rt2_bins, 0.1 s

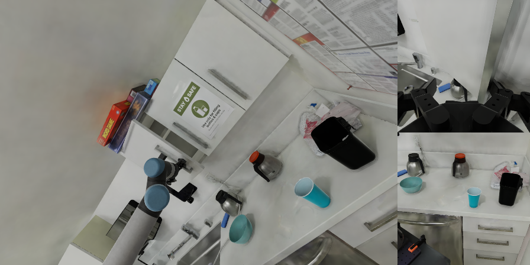R 463 202 569, 52 73 -45, 81 -58 0, 85. Camera 24 -656 687, 66 75 -8, 39 -43 -82

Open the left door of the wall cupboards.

0 117 130 128 128 129 118 0
